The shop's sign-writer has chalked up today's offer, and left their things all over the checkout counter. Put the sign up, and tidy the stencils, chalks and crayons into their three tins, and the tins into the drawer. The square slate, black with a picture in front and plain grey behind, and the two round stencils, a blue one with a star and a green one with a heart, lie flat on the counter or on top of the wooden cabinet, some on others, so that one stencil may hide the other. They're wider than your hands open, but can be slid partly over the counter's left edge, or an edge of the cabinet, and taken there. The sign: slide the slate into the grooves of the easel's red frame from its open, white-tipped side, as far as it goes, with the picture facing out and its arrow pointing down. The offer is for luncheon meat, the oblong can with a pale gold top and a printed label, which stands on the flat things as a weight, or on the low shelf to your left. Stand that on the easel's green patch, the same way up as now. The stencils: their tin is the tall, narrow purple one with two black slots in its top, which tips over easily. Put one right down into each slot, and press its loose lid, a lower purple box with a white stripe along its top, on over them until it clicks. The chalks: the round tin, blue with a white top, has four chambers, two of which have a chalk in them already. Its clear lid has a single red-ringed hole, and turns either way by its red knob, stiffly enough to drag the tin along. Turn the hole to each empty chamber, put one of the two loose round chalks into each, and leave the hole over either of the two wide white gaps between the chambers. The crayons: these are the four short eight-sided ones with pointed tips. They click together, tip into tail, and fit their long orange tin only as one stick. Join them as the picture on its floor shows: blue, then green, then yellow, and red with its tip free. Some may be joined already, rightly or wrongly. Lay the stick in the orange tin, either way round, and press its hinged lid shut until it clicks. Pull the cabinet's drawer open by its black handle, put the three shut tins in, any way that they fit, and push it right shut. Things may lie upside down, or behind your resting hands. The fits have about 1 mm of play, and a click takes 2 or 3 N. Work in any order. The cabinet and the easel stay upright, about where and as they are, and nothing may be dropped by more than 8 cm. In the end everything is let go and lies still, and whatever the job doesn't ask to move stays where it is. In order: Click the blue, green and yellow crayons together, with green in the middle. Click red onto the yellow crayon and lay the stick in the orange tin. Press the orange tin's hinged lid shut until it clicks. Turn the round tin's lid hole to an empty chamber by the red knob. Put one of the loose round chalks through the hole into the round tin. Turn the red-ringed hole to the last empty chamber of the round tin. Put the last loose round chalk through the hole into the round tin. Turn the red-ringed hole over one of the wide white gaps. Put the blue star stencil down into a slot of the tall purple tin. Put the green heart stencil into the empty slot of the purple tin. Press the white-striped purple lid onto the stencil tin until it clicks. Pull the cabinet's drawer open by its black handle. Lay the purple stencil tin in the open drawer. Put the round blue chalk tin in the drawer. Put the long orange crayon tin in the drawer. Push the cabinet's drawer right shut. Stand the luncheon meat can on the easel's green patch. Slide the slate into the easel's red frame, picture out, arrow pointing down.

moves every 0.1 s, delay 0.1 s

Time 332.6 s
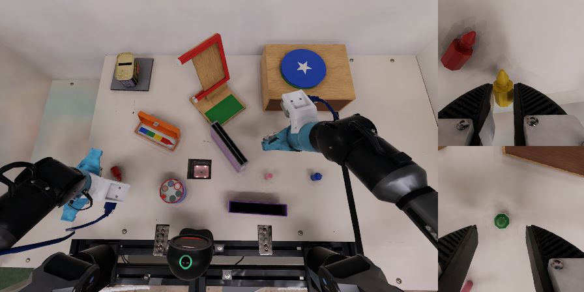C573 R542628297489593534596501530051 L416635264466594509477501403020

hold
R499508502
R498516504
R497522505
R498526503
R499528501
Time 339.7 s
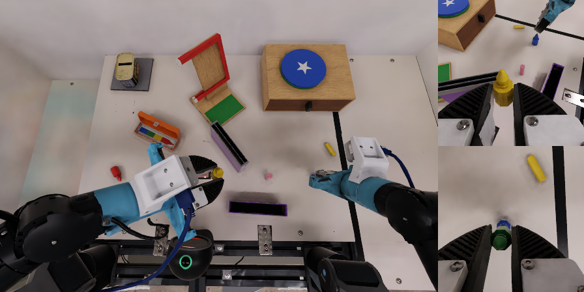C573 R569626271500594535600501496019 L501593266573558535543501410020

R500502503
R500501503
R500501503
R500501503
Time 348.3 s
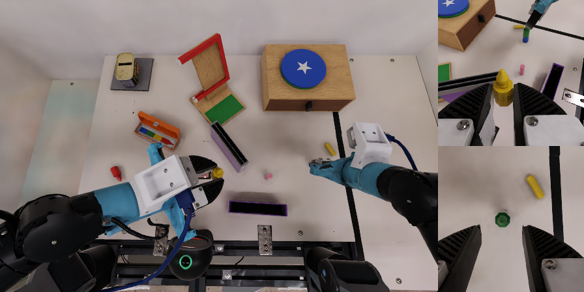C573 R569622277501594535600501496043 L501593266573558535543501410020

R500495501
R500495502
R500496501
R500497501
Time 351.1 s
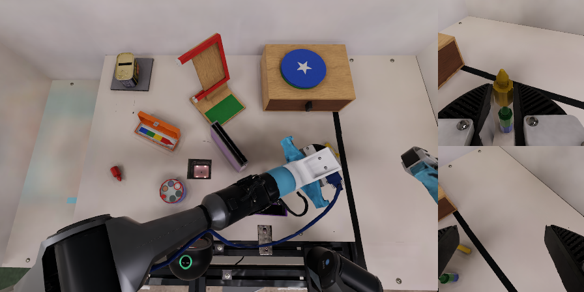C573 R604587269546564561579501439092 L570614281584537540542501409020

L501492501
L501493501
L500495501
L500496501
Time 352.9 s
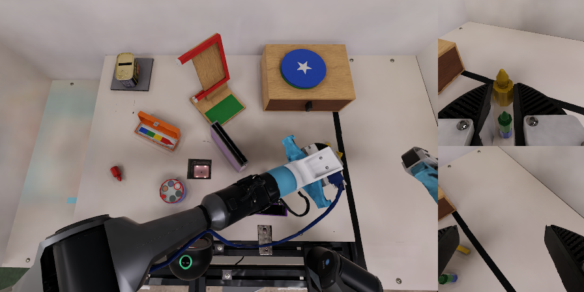C573 R604587269547564561579500439092 L571612281585534540542501409020

L499512500
L499516500501500501490
L499517500
L499520500
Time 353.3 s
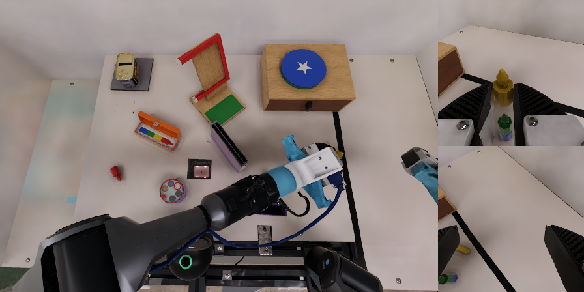C573 R604587269547564561579500439092 L571611281586532540542501409020

L499521500
L499520501
L499517501
L498515501
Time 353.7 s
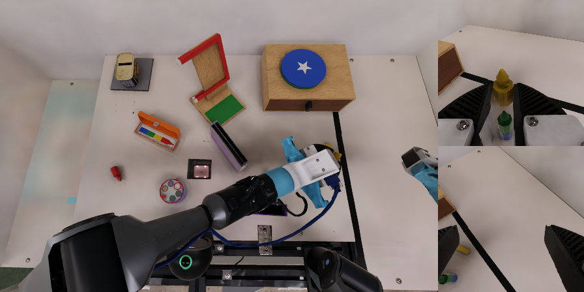C573 R604587269547564561579500439092 L571614281586532540542502409020

L498513500
L499513500
L499513500
L499513501
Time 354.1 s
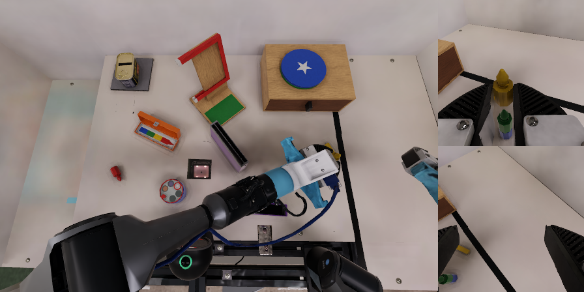C573 R604587269547564561579500439092 L571614281586532540541502409020

L499511500
L499507500
L499503500
hold
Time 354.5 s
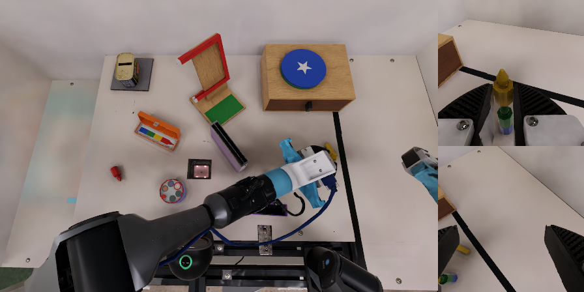C573 R604587269547564561579500439092 L571617281585533540542502409020

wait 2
L500504501
L501509500
L501513500
L500515500
L500515501499500500490
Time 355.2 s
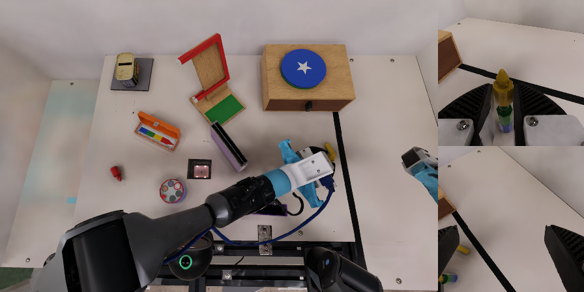C573 R604587269547564561579500439092 L571621281585534540542502409020

L501514501
L501508501
L501504499
L500504499
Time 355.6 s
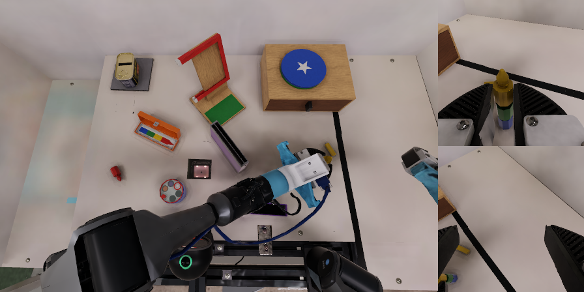C573 R604587269547564561579500439092 L571623281585533540542502409020

L500504499
L500504499
L500504499
L500504499
L500504499
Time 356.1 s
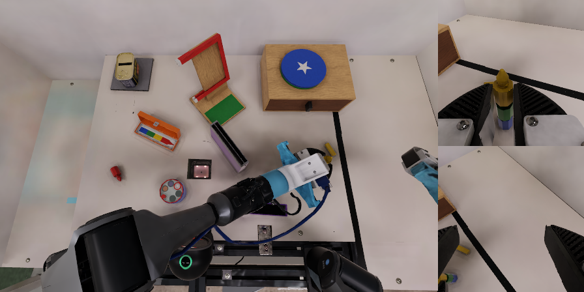C573 R604587269547564561579500439092 L571623281586533540542501409020

L500503499
L499503499
L499503500
L500503500
L499503500
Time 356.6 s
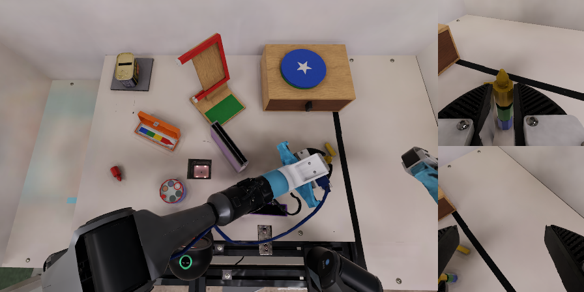C573 R605587269547564561579500439092 L571623281586533540542501409020

L499503500
L500503500
L500503500
L500502500
L499502500
L500502500
L500502500
L500502500
L499502500
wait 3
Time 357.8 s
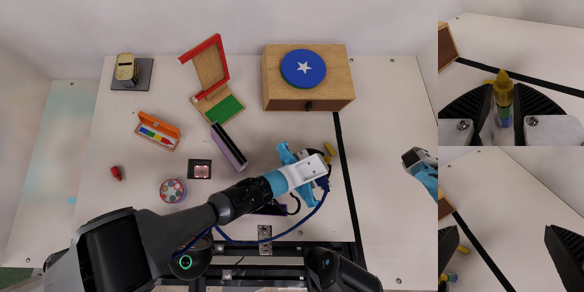C573 R605587269547564561579500439092 L571625281585534540542501409020

L500498499500500500490
L499501499
L498504499499500501490
L497507499499500502490
L497509499499500503490
L496512498498500504490
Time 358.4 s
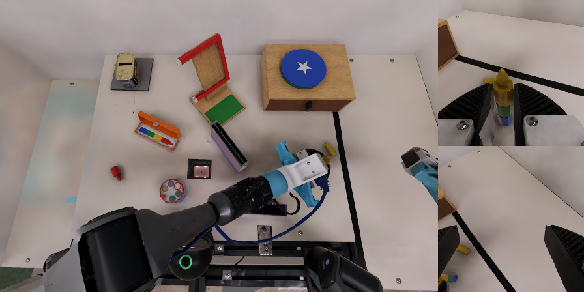C573 R605587269547564561579500439092 L571625281585534540542501409020

L496514498498500504490
L495517498498500505490
L494520498498500506490
L494522497497500506490
L493525497497500507490
L492528497497500508490
L492530497497500509490
L491533496496500509490
L491532496496500509490
L491531496496500508490
L491531497497500508490
L491531497497499509490
L493524497497499507490
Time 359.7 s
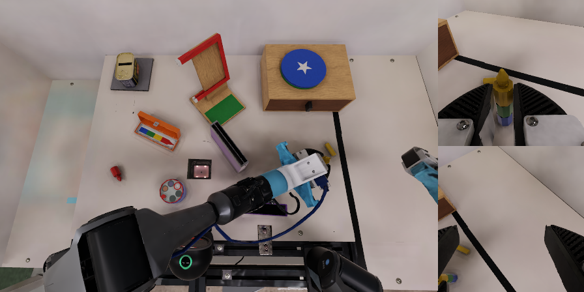C573 R605587269547564561579500439092 L571625281585534539542501409020

L495518498498500505490
L496510500499499502490
L498505501500499501490
L499499501500500500490
L500493502500499499490
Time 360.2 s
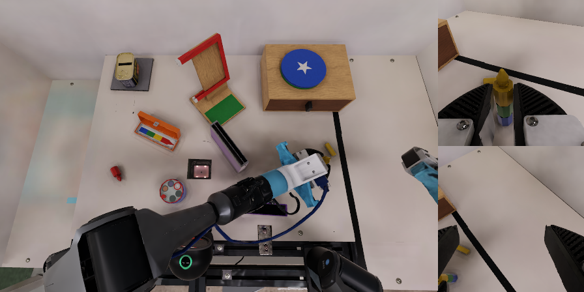C573 R605587269547564561579500439092 L571625281585534540542501409020

L500486501
L499480500
L499481501
L500482502
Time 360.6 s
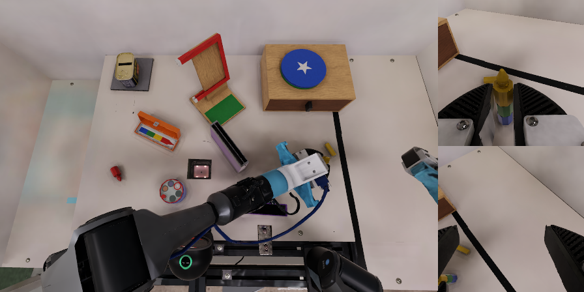C573 R605587269547564561579500439092 L570625281584537539542501409020

L502482502501499497490
L502482502501499496490
L502482502501499496490
L502482502501500496490
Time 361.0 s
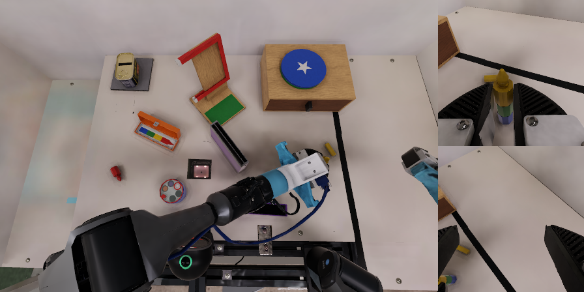C573 R605587269547564561579500439092 L570625281584538539542501409020

L502482502502500496490
L502484502502500496490
L502487501501500497490
L502491501
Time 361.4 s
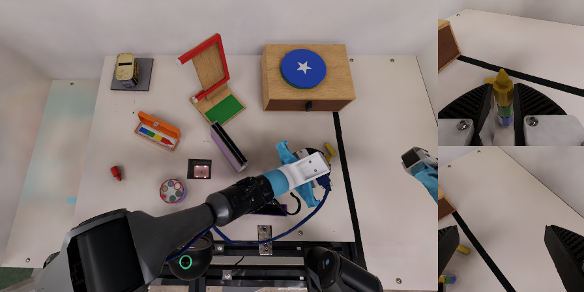C573 R605587269547564561579500439092 L570622281584536540542501409020

L502493501
L502495501
L502496500
L501498500
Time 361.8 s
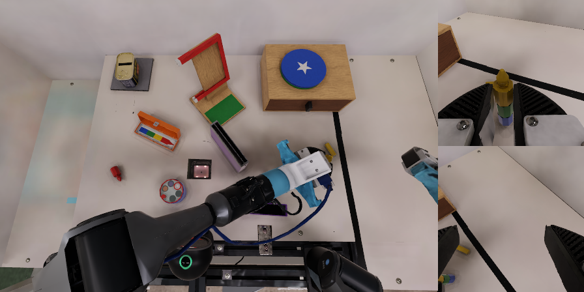C573 R605587269547564561579500439092 L570621281585535540542501409020

hold
hold
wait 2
L496486501501500498490
L492471501502499496490
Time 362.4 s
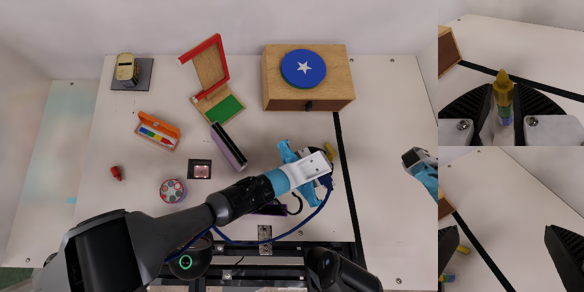C573 R605587269547564561579500439092 L571620281585534540542500409020

L473457506503497495490
L456451512503495494490
L438458520503492495490
L429467523503490497490
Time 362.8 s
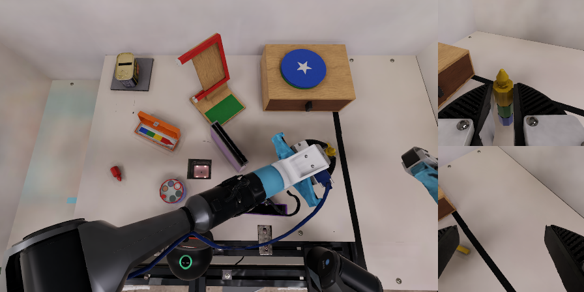C573 R605587269547564561579500439092 L559602284585526545547500412020

L424478524502488498490
L422485523502488499490
L421490524501487498490
L420493525501485498490
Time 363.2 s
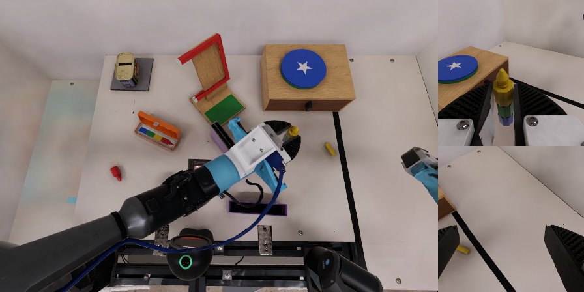C573 R605587269547564561579500439092 L534593292579521557558501419020

L419496524501484498490
L419499524502484499490
L418502524502482499490
L418504525502481499490
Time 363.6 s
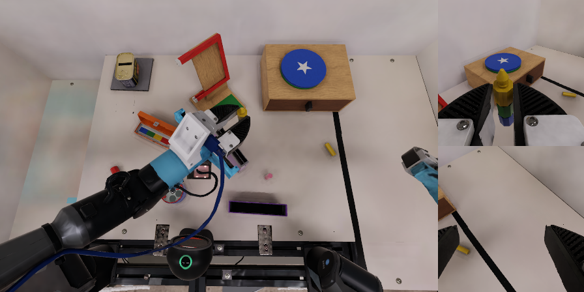C573 R605587269547564561579500439092 L510590299569517570571500429020

L418507523502480499490
L418509523501480500490
L418512523500479500490
L418514522500478501490
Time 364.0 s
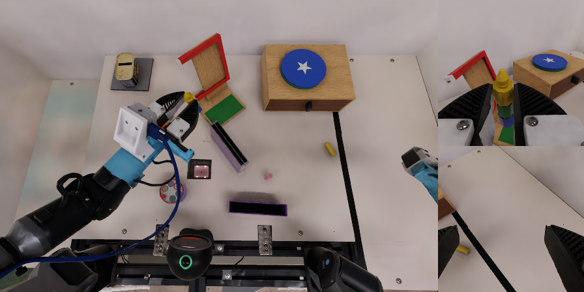C573 R605587269547564561579500439092 L482590307552514585585500448020

L419518520499478501490
L419521519498478502490
L420526518497478502490
L422530518495478502490
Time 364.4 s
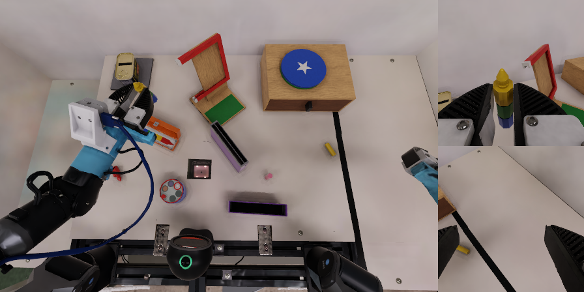C573 R605587269547564561579500439092 L454593314527513595596500472020

L425540517492478502490
L427549516489479502490
L439557512487483501490
L448560510486486501490
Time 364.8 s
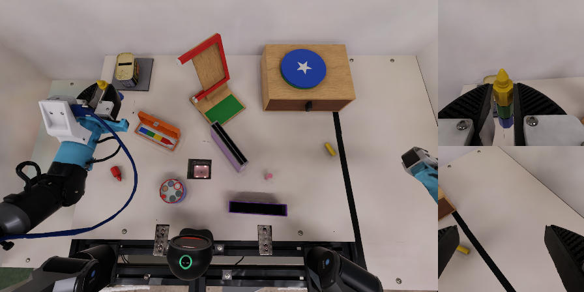C573 R605587269547564561579500439092 L426604320501520598600501499020

L466556506486491500490
L481551504487495500490
L492534502491498500490
L497521500495499500490
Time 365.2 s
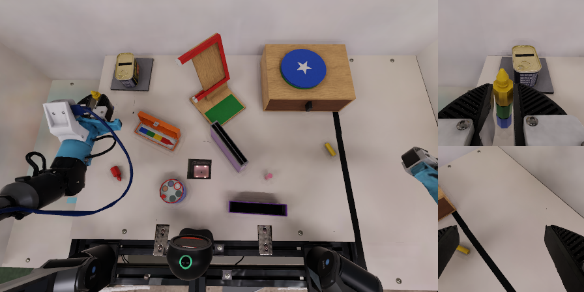C573 R605587269547564561579500439092 L417619321493533594600501508020

L499511500
L500509499
L499509499
L499510499
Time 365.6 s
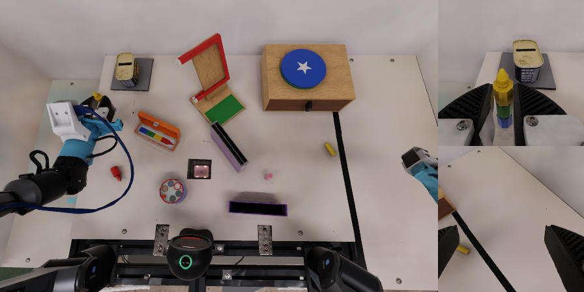C573 R605587269547564561579500439092 L417619321493533594600501508020

L499508499
L500505499
L499502499
hold
